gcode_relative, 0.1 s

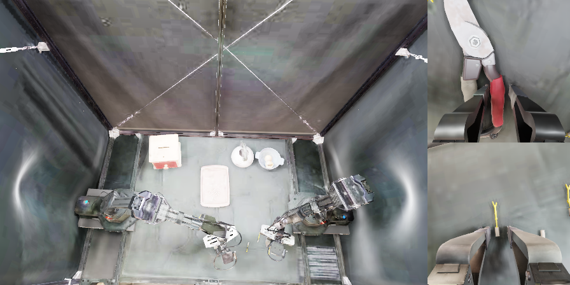R -153 -266 14, -47 17 -86, 33 94 0, 21. L -112 -23 12, 1 0 -100, 38 -93 0, 25. Camera -215 21 1247, 44 -1 -90, 2 -100 2

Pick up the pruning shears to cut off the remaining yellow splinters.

T1 G91 G1 X0.3 Y-0.4 Z-0.9 A0.0 B0.0 C0.0 S20.5
T2 G91 G1 X0.0 Y0.0 Z0.0 A0.0 B0.0 C0.0 S25.7
